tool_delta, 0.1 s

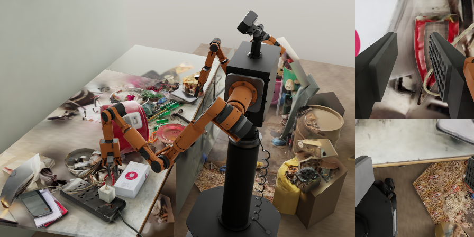R 123 1188 2003, -26 96 6, 38 4 92, 72. L -308 1231 1343, -1 100 0, -100 -1 -8, 28. Camera 1313, 0 56 83, 100 0 0

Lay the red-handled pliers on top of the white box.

R501498501 L503508517500500500499
